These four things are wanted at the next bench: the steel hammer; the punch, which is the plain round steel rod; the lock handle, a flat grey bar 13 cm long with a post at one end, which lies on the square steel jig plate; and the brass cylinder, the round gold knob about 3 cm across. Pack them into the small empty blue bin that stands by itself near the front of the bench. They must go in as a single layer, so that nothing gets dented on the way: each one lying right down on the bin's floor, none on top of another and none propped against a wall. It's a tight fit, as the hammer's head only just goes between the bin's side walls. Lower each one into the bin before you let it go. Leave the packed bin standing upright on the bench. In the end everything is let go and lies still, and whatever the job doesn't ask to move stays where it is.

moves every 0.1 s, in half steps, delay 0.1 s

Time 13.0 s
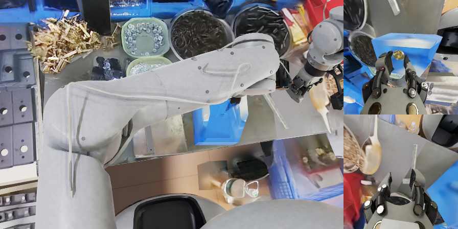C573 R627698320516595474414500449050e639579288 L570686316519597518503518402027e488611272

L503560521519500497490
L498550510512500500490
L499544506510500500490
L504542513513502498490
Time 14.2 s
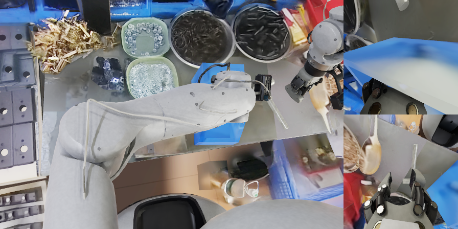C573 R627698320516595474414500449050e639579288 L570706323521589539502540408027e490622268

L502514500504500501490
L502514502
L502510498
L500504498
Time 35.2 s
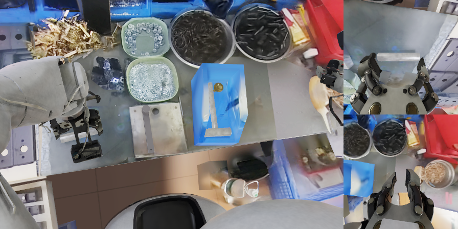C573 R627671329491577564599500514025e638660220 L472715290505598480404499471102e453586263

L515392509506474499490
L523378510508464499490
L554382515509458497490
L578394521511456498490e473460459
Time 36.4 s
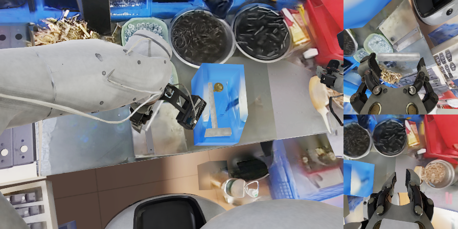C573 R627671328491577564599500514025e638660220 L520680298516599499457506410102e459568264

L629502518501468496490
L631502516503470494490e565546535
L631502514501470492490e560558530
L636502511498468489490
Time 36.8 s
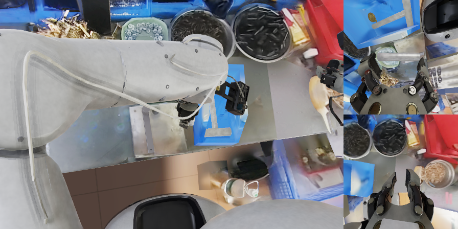C573 R627671328491577564599500514025e638660220 L545681303518598505481509402102e475573271

L614500511499474492490
L592500510501480494490
L564500507501484496490e535532508
L548498502499490496490e522530504
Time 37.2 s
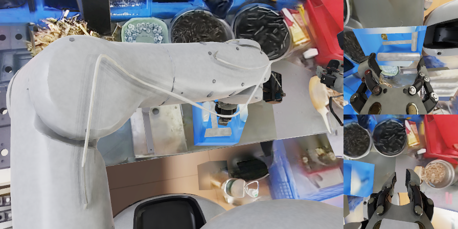C573 R627671328491577564599500514025e638660220 L564682305521597509500509400102e487581275

L526498500499496496490
L514496498
L506496499
L506496499
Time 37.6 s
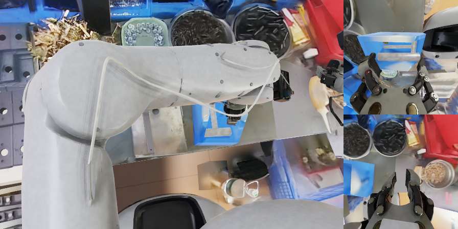C573 R627671328491577564599500514025e638660220 L568682306522597509503509400102e489584276

L506496499
L506496499
L506498499
L504498499
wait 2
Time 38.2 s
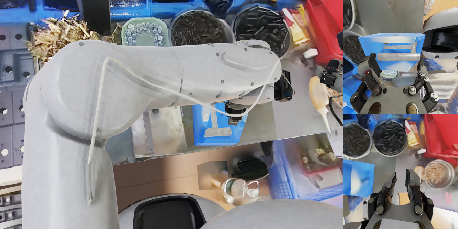C573 R627671328491577564599500514025e638660220 L569682306522597509503509400102e489585276

hold
L501530504
L505560509498500498490
L501576506
L499570506496500499490
L500544502e507540497
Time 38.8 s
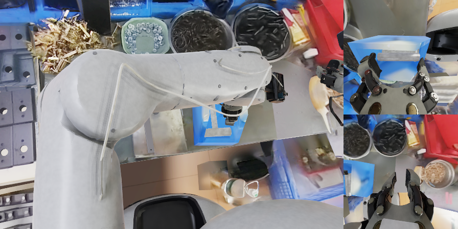C573 R627671328491577564599500514025e638660220 L570692307524597509503508400102e492591276

L499536504e505538497
L504536503
L502536502
L500530500
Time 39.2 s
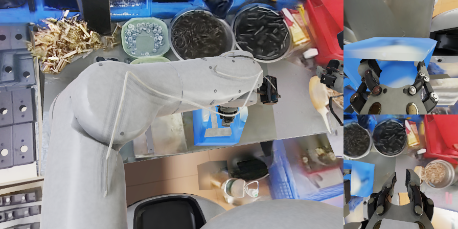C573 R627671328491577564599500514025e638660220 L571700308524597508503507400102e494598275

L500526500
L500522500
L500516500
L500514500
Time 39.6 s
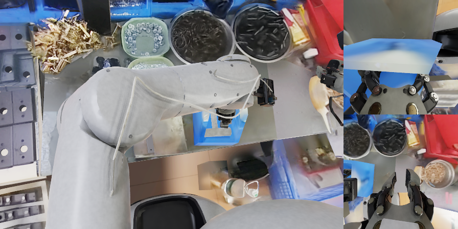C573 R627671328491577564599500514025e638660220 L571704308524597508503507400102e495601275

L498514500e497518495
L498514500e497520495
L500514498
L500512500
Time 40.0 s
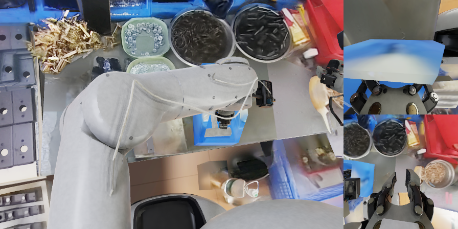C573 R627671328491577564599500514025e638660220 L571707308524597508503507400102e496604274

L500506500
hold
hold
hold
L498502500500500500514
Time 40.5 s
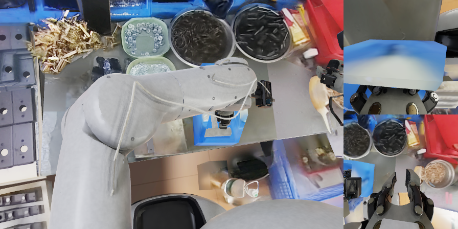C573 R627671328491577564599500514025e638660220 L571708308524597508503507400102e496605274

L498502500500500500510
L500500500500500500508
hold
hold
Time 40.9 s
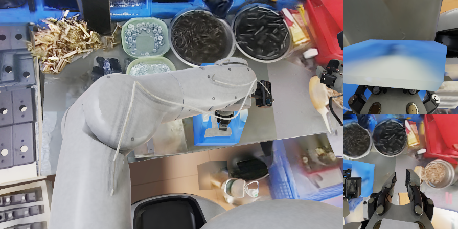C573 R627671328491577564599500514025e638660220 L571708308524597508503507400111e496605274

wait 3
L498486500
L496470499
L495440503
L495420503
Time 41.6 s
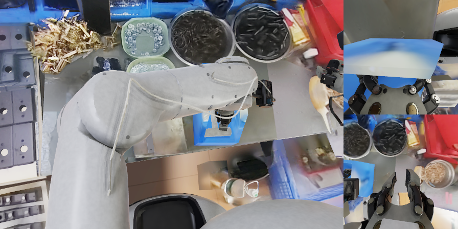C573 R627671328491577564599500514025e638660220 L570704308524597507503507400111e494602274

L485400504
L473386504e439452500
L431420502500496500480e412470491
L399458497498494500480
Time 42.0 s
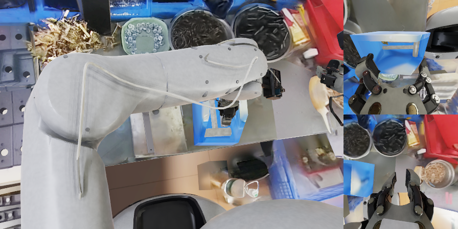C573 R627671328491577564599500514025e638660220 L565685308523597507503507400108e484593275

L375484493495492503470
L375484493497492504480
L373492493497492504471e400502455
L375496493495494503480e403512449
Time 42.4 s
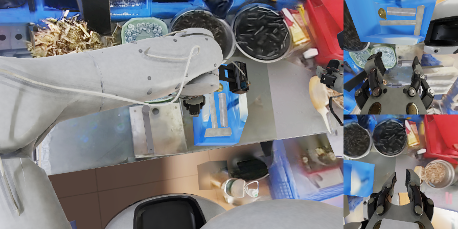C573 R627671328491577564599500514025e638660220 L540681306521598506508504400072e464589269

L382516490493490503473
L386532493495490503482
L420552492495492503486
L454562494497492504494
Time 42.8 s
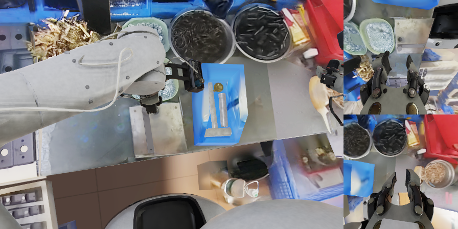C573 R627671328491577564599500514025e638660220 L517685305518598504514501401041e449591260

L485552495e499540494
L494540497e503536496
L502518498
L502504500
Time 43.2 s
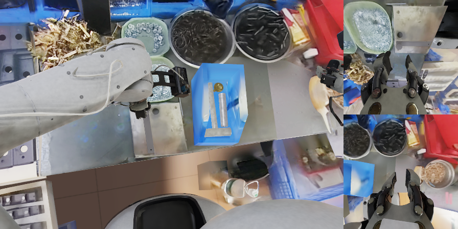C573 R627671328491577564599500514025e638660220 L513695305517599503516501401037e448597259

hold
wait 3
L502520502
L502538500
L501538496
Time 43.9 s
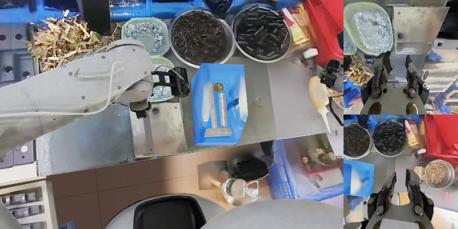C573 R627671328491577564599500514025e638660220 L514697305517598504516501401037e448598259

L499532496
L498526500
L498524498
L500520498
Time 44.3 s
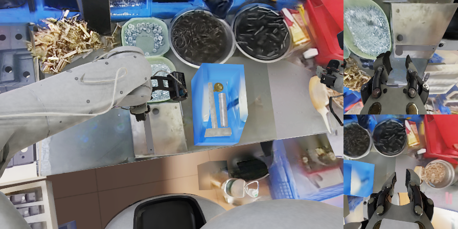C573 R627671328491577564599500514025e638660220 L514703305517598504516501401037e450601260

L500516498
L498514500
L498514500
L498514498
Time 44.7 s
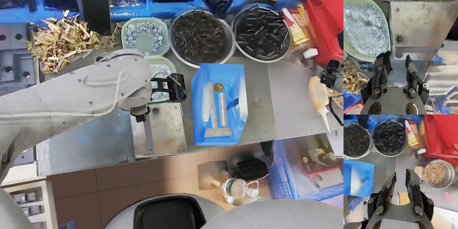C573 R627671328491577564599500514025e638660220 L514706305517598504517501401037e451603260

L498512498
L498506500498502500463
L500502500498502500463
L500502500500500500478e499510496
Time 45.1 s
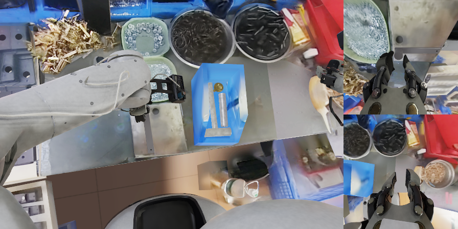C573 R627671328491577564599500514025e638660220 L514708305518598503516500401020e451604260

L500502500500500500483e497510495
L500502498500500500483
L498502498500500502483
hold
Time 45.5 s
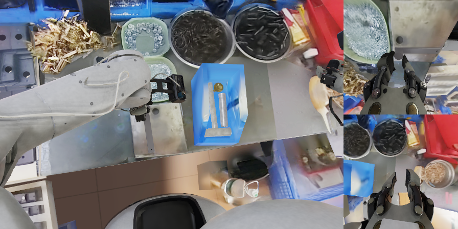C573 R627671328491577564599500514025e638660220 L514708305518598503516500401018e451605260

hold
hold
hold
L498488500
L500474500
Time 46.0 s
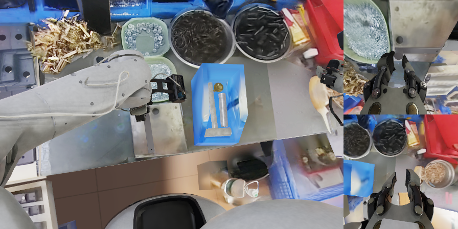C573 R627671328491577564599500514025e638660220 L514708305517598503516500401018e451605259

L502448502499484496490
L505430505495468493490
L505422507491446492490
L509422508489430492490
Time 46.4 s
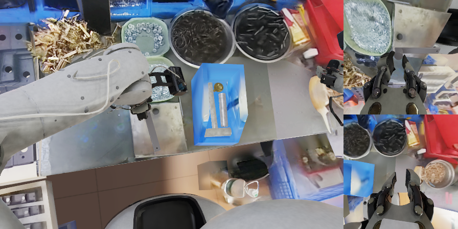C573 R627671328491577564599500514025e638660220 L514698304519598502534496406018e448602258

L516428503485426491490e477508478
L522436500485426491490e483516481
L533446496483424491490
L535452496483426493490
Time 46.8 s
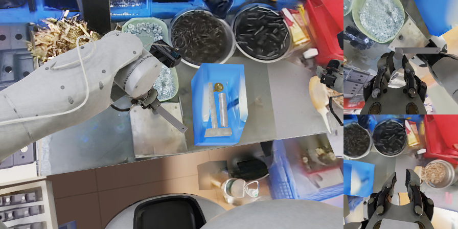C573 R627671328491577564599500514025e638660220 L516685305522598503579484441018e444602255

L543458495485428495490
L550464494484428497490
L558470492484428501490
L564478491489458496490e533486532
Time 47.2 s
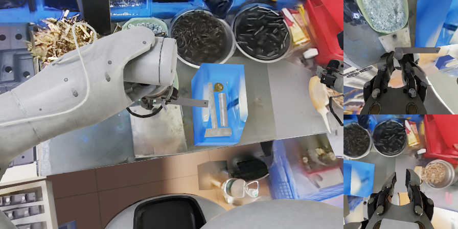C573 R627671328491577564599500514025e638660220 L524678304520598503598480496018e447603256

L543484495492462499490e538366551
L528488503490438512490
L534488504486412522490e599334563
L548492502483390530490e633350563
